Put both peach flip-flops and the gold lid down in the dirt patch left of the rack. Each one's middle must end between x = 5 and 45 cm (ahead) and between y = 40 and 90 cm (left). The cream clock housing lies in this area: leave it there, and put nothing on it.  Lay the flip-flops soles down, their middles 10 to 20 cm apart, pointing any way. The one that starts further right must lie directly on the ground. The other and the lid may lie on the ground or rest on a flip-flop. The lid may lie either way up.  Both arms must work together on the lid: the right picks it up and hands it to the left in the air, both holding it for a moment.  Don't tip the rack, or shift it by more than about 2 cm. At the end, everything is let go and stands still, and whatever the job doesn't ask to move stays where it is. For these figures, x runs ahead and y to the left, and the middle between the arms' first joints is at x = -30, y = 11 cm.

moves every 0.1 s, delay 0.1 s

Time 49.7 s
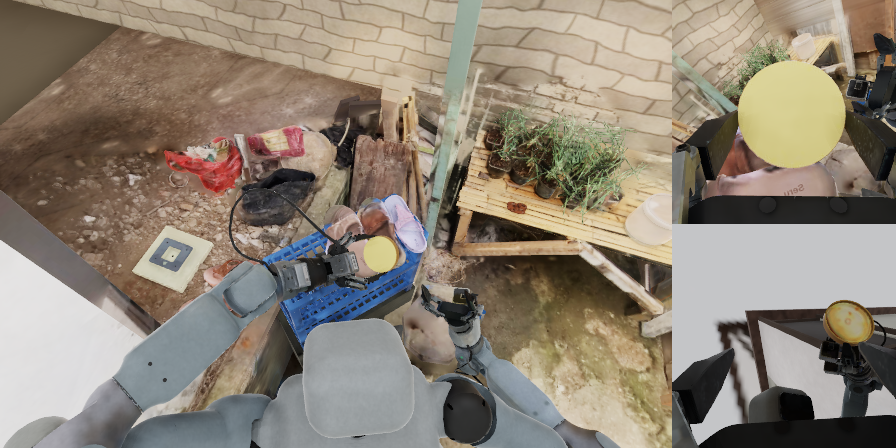C557 R551712341455414525422551535101e629750249 L516693353582535545531540413079e398651252

R506511498 L469493522496488498490
R506511497 L469493522495487498490
R504507499 L468493522495487498490
R502503501 L468493522496488499490e495507490
L468493522496488498490
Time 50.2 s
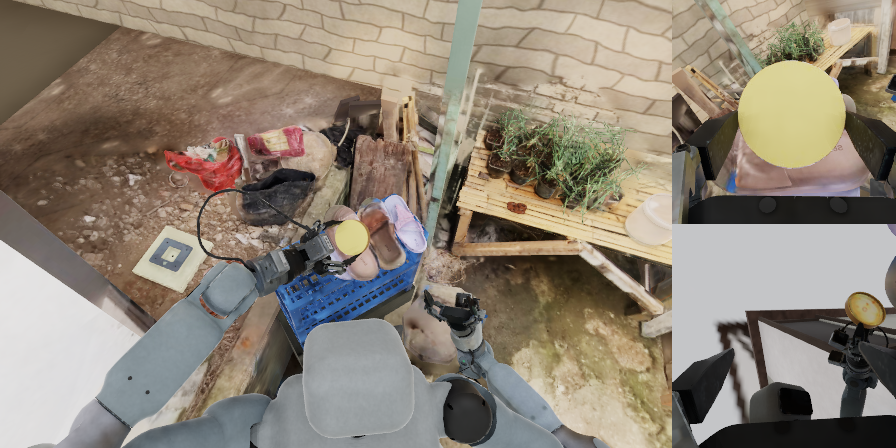C557 R553715341456414525422551536101e628751247 L500690364572537559550531419079e397654245

L469495522496488498490
L468500522496488498490
L468502522495487498490
L469506521495488499490
L470509521496488499490
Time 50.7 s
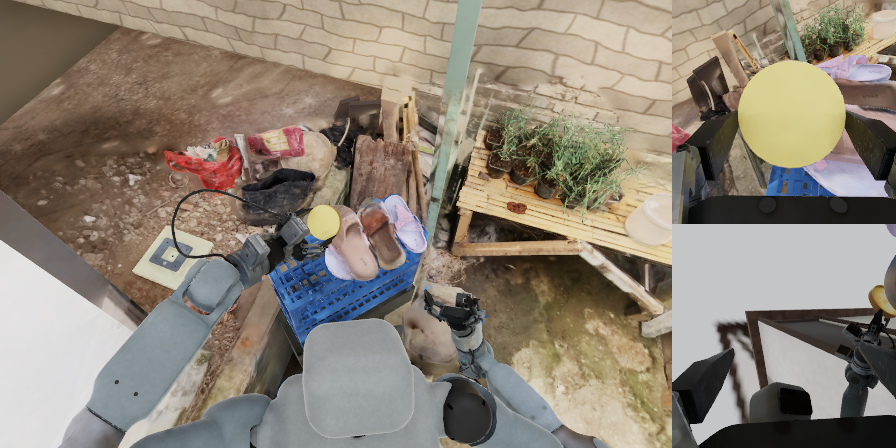C557 R553715341456414525422551536101e628751247 L487690373561540569566523428079e397655242

L469511521495488498490
L480508512497493499490
L480509513497493500490
L475512517496490499490
L470515520495488499490
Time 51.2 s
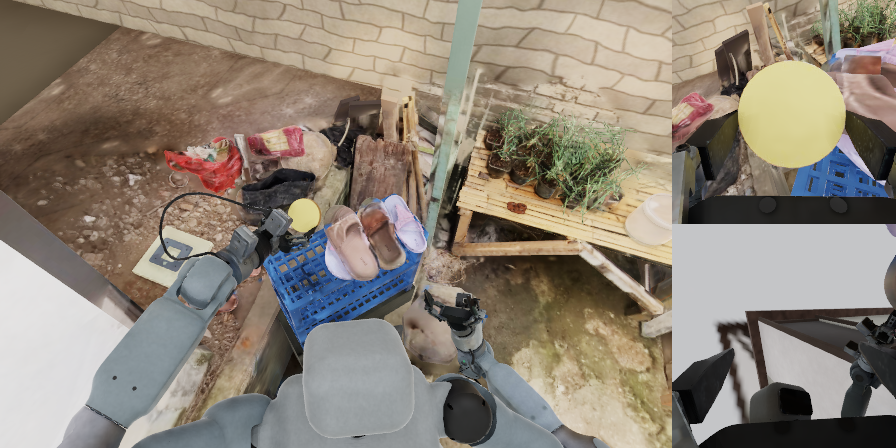C557 R553715341456414525422551536101e628751247 L474695382550543575577517439079e398654243

L479511513497492499490
L479510514497493499490
L475513517496491499490
L470515520495488499490
L480510513496492499490
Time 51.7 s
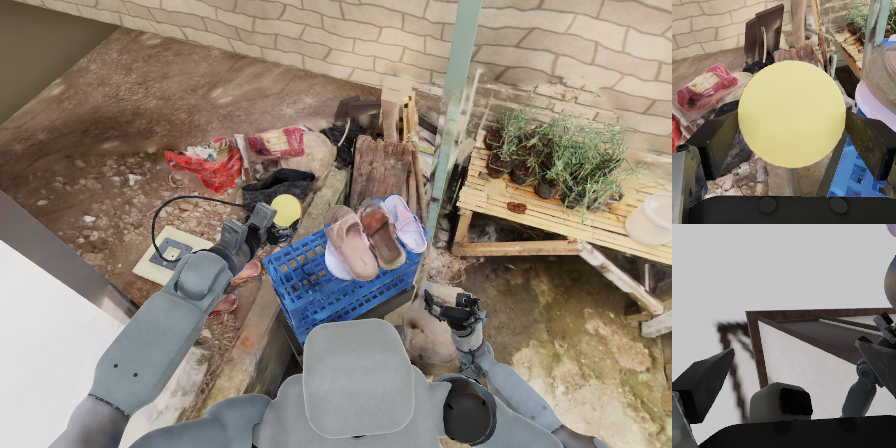C557 R553715341456414525422551536101e628751247 L462701390537547580587512452079e401651246

L480510513496493499490
L473512518496490499490
L469515520495488499490
L480511513497492499490
L479510513497493499490
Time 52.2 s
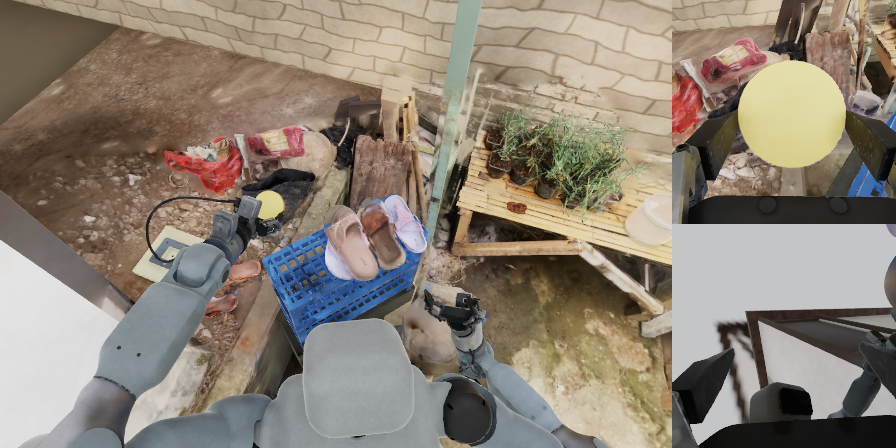C557 R553715341456414525422551536101e628751247 L450707398525552581594507466079e403648251

L474513517496491499490
L469515520495488499490
L480510513497492499490
L480510513497493500490
L474512517496490499490
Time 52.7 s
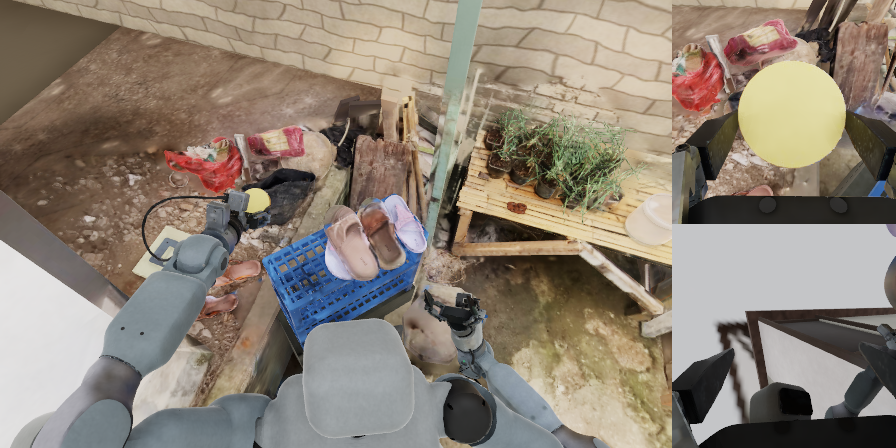C557 R553715341456414525422551536101e628751247 L438713405514557581598503481079e405645259

L469515520495488499490
L479510513497493499490
L480509513497493499490e492504516
L477510515496491499490e491505519
L480510515496492499490
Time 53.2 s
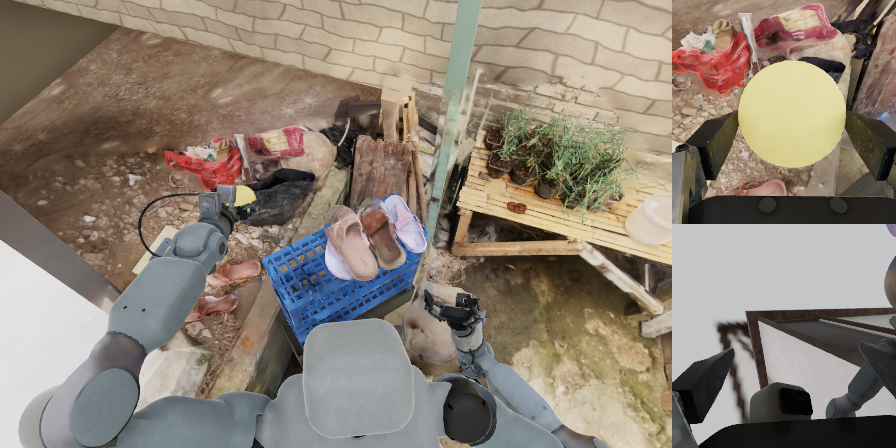C557 R553715341456414525422551536101e628751247 L427719412503562578600500496079e405644267

L484507512498494499490
L489504508499496500490
L491503506499497500490e488507508
L490503506499497500490e485510508
L492503506499497499490
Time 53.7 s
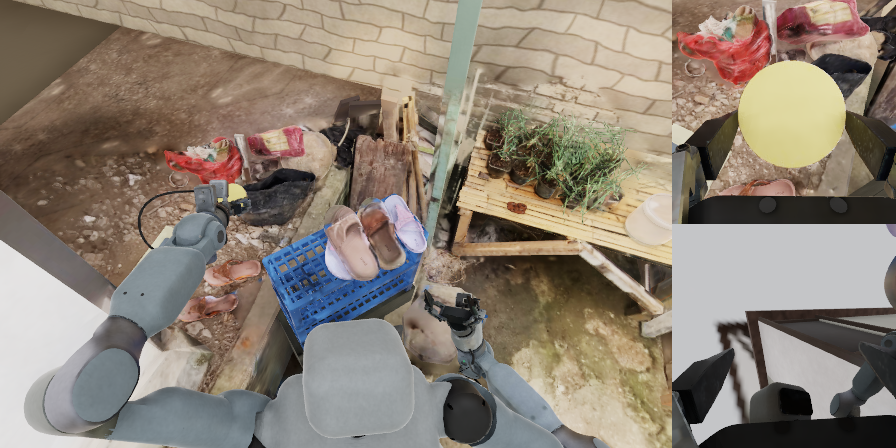C557 R553715341456414525422551536101e628751247 L419722417496565576600499506079e403646273

L494502505
L494502504499498500490
L494503504e488509506
L494502504499498500490e484511506
L496502504499498499490
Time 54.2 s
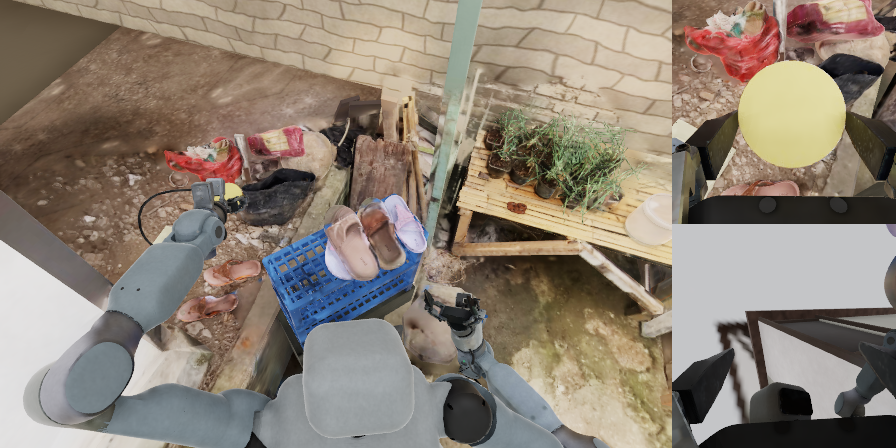C557 R553715341456414525422551536101e628751247 L416724419493566574599499510079e399648276

L498500504
L498500502
Le494505501
Le494505500
hold
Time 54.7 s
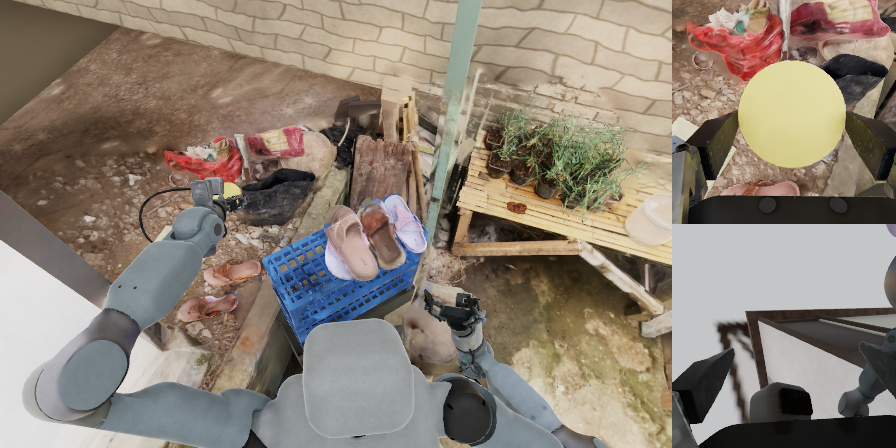C557 R553715341456414525422551536101e628751247 L415724420493567574599498511079e397650278

hold
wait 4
L498506502e502499504
L494524509497500499490e507498517
L487550515493500498490e513498534
L479572519491501498490e518501549
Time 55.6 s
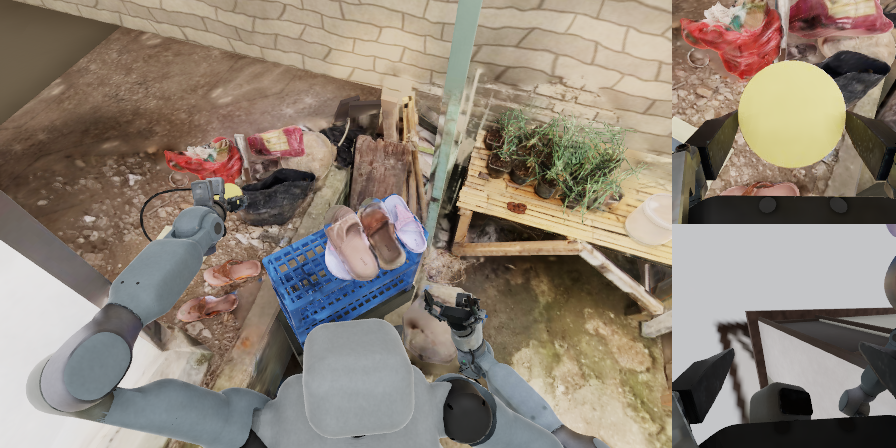C557 R553715341456414525422551536101e628751247 L414733423495569572599497510079e399651286

L474587518490503500490e522506560
L471597513488504501490e525514568
L472601505488506502490e527522570
L474597498488509503490e528529567
L479589490488510504490e527534560
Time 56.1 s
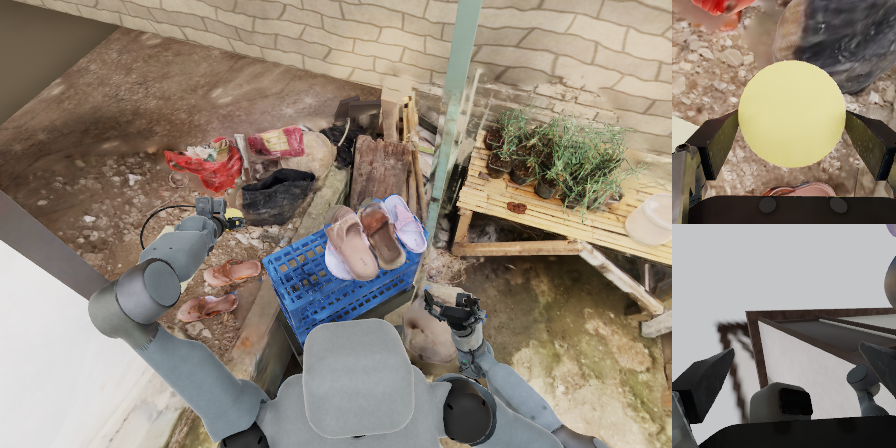C557 R553715341456414525422551536101e628751247 L404780428504582557600497498079e409658315

L484574487490510504490e523534549
L491557486492509502490e518529536
L494534490495506502490e511519522
L496513496498503501490e505508509
L499502500
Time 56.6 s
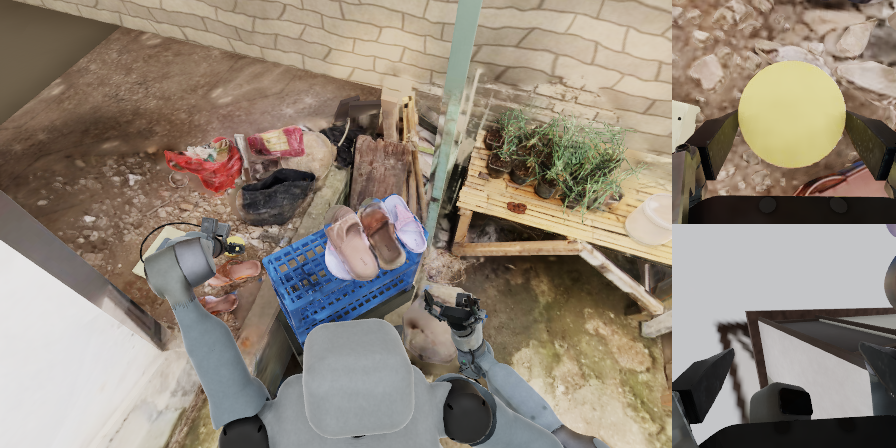C557 R553715341456414525422551536101e628751247 L401804423508588546599499486079e417669333

L498499501
hold
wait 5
L500504500
L500509500
L500508500499499500523e489505499
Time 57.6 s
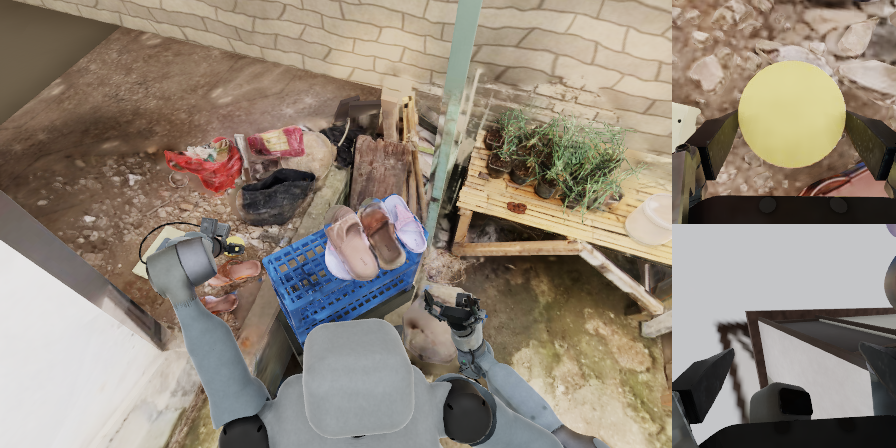C557 R553715341456414525422551536101e628751247 L400805423508588547599499485079e416670333

L500503500500499500523e490502497
L502499502501500500519
L502499500500500500506
hold
hold
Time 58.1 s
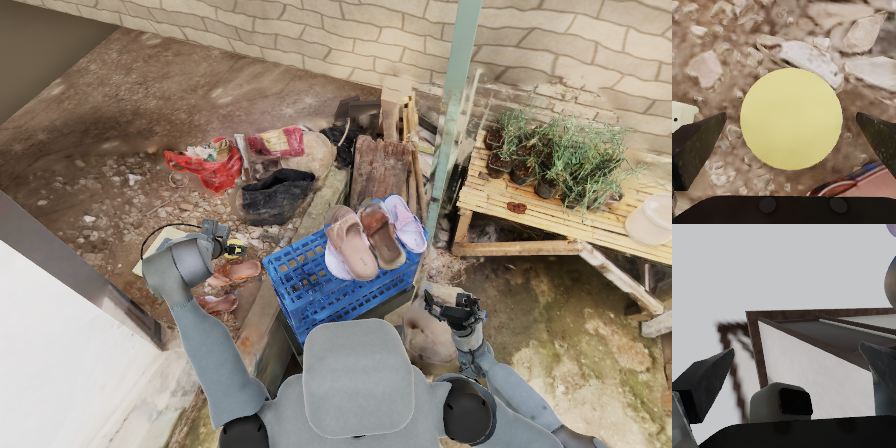C557 R553715341456414525422551536101e628751247 L400806423507588547599499486100e414670332

hold
L501484498
L501468498
L499458499e494476475
L498459497e492477474
L500475499
L502491501
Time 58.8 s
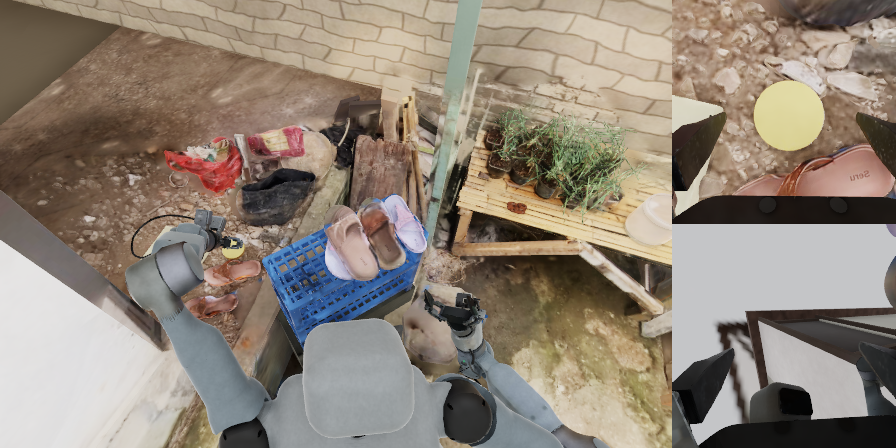C557 R553715341456414525422551536101e628751247 L400791422507588546599499486100e414662325

L501502498
L501502499
hold
hold
hold
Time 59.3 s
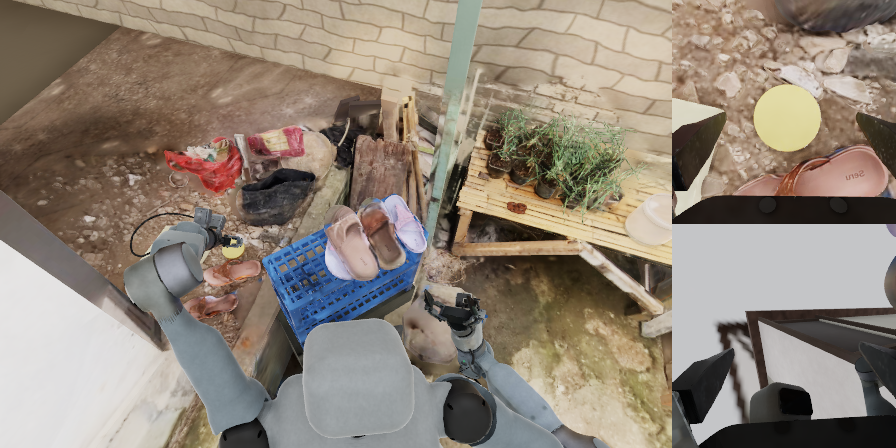C557 R553715341456414525422551536101e628751247 L400790422507588547599499486100e414661324

hold
hold
hold
hold
hold
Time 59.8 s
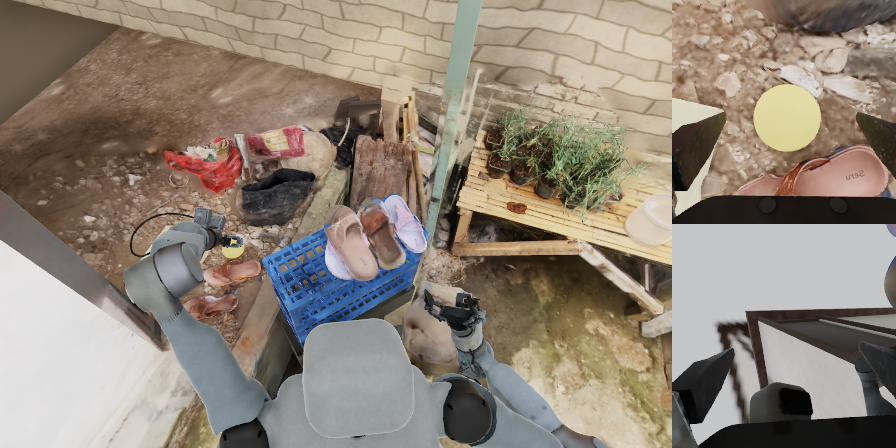C557 R553715341456414525422551536101e628751247 L400790422508588547599499486100e414661324

hold
hold
hold
hold
hold
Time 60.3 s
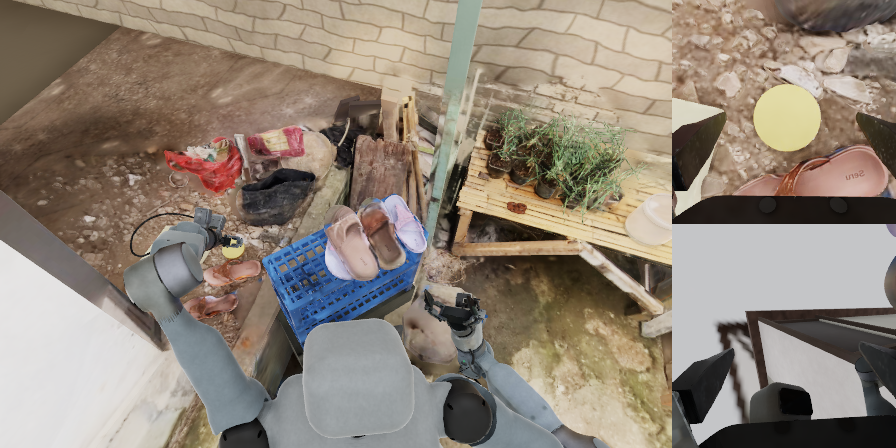C557 R553715341456414525422551536101e628751247 L400790422508588547599499486100e414661324

done
